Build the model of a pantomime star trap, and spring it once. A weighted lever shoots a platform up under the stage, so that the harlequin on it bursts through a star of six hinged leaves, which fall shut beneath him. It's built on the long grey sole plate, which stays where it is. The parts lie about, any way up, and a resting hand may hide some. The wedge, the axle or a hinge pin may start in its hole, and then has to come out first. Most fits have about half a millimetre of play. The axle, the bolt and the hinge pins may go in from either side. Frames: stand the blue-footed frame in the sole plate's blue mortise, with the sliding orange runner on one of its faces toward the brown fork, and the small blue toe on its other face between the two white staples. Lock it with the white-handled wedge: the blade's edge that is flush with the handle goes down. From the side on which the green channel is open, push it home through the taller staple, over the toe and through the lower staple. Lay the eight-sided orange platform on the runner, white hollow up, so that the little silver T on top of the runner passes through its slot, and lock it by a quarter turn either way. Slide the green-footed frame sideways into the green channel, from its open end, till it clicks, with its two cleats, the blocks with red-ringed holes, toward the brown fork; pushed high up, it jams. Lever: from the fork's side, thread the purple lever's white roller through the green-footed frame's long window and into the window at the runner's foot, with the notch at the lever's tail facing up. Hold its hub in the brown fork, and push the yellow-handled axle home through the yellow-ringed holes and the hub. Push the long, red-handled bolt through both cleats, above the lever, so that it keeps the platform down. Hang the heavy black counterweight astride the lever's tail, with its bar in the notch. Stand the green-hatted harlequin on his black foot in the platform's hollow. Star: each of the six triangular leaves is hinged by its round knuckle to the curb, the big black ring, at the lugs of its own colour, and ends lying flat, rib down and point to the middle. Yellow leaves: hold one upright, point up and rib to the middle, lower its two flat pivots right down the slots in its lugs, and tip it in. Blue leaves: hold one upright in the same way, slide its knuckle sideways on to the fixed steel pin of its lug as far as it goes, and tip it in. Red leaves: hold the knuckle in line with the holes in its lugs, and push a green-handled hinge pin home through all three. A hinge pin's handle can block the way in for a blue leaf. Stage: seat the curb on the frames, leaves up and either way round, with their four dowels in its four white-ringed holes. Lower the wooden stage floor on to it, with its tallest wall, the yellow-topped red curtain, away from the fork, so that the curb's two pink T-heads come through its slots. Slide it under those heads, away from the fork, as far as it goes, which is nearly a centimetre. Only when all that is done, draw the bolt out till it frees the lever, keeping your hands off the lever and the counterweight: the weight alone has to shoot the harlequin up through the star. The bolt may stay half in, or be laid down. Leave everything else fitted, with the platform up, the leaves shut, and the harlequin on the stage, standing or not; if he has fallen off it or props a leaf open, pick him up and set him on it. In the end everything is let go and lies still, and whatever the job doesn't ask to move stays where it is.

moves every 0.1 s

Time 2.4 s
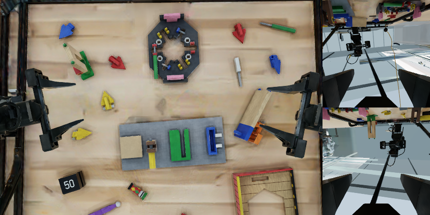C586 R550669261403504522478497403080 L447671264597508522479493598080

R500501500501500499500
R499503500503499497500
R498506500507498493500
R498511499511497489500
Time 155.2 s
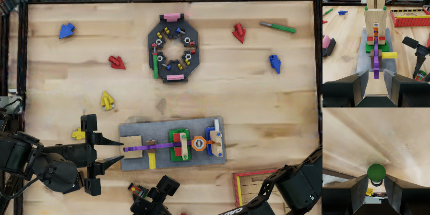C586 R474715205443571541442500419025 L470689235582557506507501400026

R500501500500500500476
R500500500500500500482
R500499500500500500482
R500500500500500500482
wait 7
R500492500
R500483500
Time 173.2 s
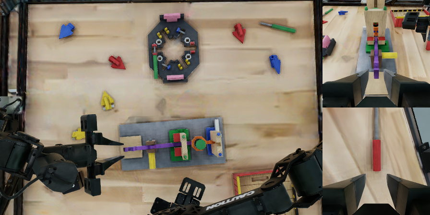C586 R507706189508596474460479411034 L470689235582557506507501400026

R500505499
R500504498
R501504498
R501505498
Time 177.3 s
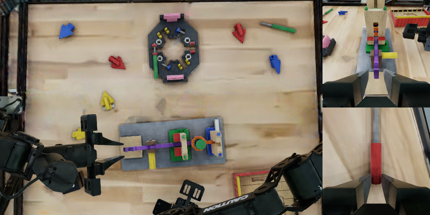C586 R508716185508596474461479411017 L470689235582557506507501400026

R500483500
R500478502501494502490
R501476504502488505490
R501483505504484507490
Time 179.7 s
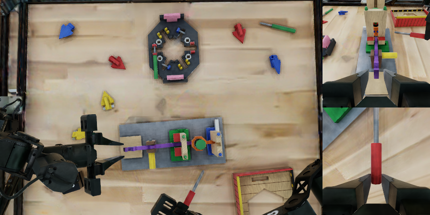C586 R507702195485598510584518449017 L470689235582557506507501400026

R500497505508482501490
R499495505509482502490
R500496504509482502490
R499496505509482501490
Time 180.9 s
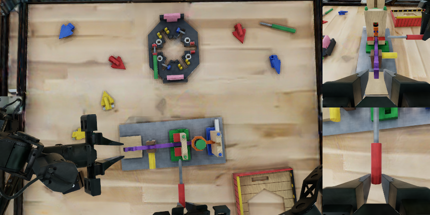C586 R506702199475594523597525503017 L470689235582557506507501400026

R500505501
R501506501501498500490
R500504500
R500505500
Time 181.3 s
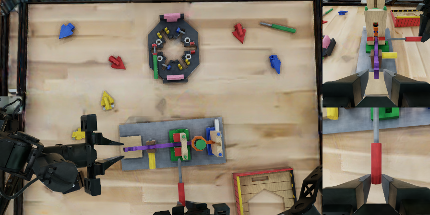C586 R506704199474594524597526505017 L470689235582557506507501400026

R500504500501499500490
R500505501
R501503500
hold
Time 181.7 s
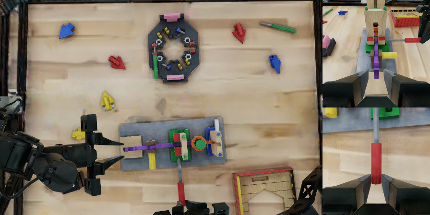C586 R506705199474593524597525506017 L470689235582557506507501400026

hold
hold
R501500501500498500490
R501500502499497500490
R500500504
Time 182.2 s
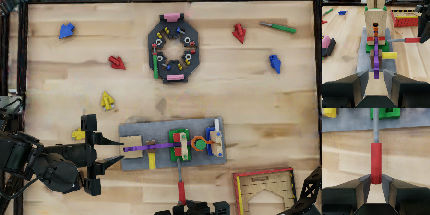C586 R506705200473594523596525508017 L470689235582557506507501400026

R500500505
R500500505
R500499504
R499499504
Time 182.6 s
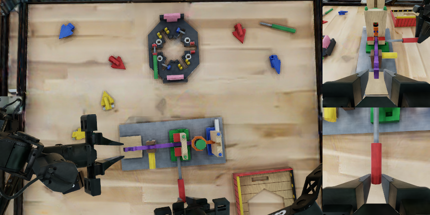C586 R506705202473594523596525508017 L470689235582557506507501400026

R499499504
R499500505
R500499504
R500499504
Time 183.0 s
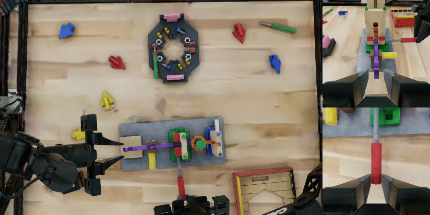C586 R506705203473594523596525508017 L470689235582557506507501400026

R500500505
R499501505
R499500504
R500500504
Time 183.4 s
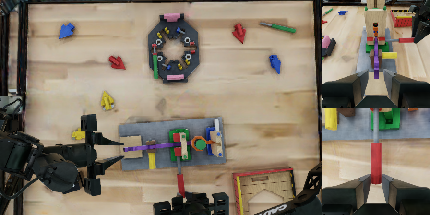C586 R506705205473594523596525508017 L470689235582557506507501400026

R500500505
R500500504
R500500504
R500500504
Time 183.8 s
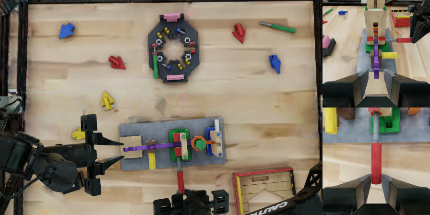C586 R506705207473594523596525508017 L470689235582557506507501400026

R499500504
R500500504
R500500504
R500499504
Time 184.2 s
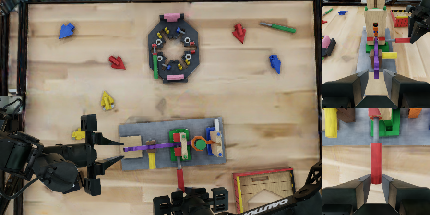C586 R506705208473594523596525508017 L470689235582557506507501400026

R500500504
R500500504
R500500503
R500500504
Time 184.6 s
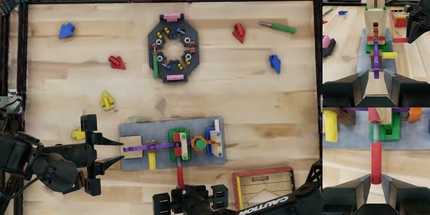C586 R506705210474594523596525508017 L470689235582557506507501400026

R500500504
R500500504
R500499504
R499499504
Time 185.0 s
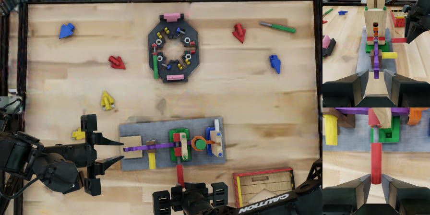C586 R505705211474594523596525508017 L470689235582557506507501400026

R499500504
R500500504
R500500504
R500500503
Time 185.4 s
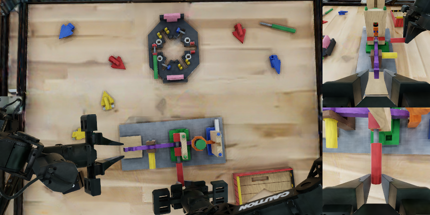C586 R505705212474594522596525508017 L470689235582557506507501400026

R500500504
R499500505
R500500505
R500500504501500500490
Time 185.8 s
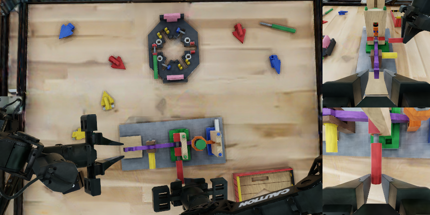C586 R505705214474594523596525508017 L470689235582557506507501400026

R500500504
R500500504
R500500505
R500500505
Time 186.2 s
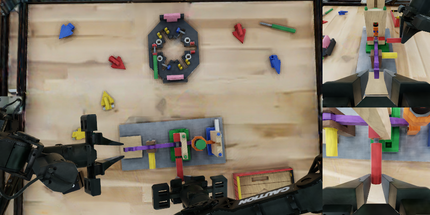C586 R505705216474594523596525508017 L470689235582557506507501400026

R500500503
R499500504
R499499504
R500500504
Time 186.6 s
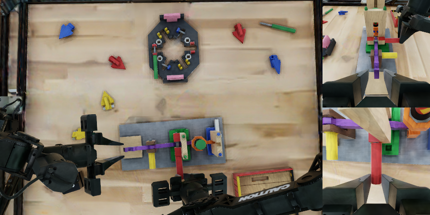C586 R505705217474594523596525508017 L470689235582557506507501400026

R500500502
hold
hold
hold
R500500501500500500518
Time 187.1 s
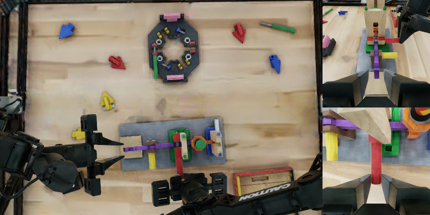C586 R505705217474594523596525508017 L470689235582557506507501400026

R500499501500500501518
R500500500500500500515
R500500500
hold
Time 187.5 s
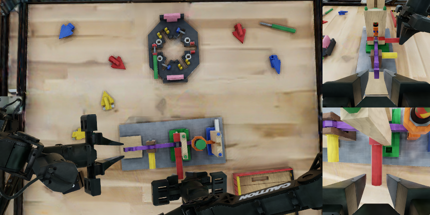C586 R505705218473594523596525508033 L470689235582557506507501400026

hold
hold
R501492498
R503484498
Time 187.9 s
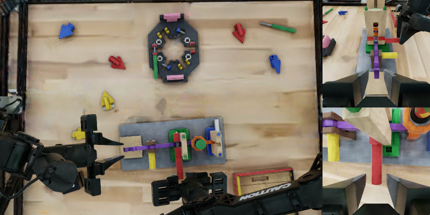C586 R505705217473594523596525508033 L470689235582557506507501400026

R504473492501500498500
R505466488502500496500
R506469481505500492500
R509478479508500487500
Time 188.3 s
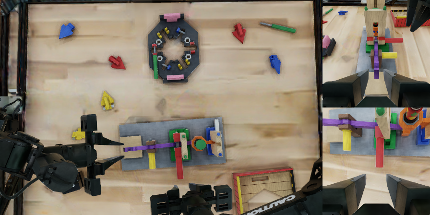C586 R506693213478594526598520509033 L470689235582557506507501400026

R506489486505500491500
R503496496502500497500
R498501501
hold
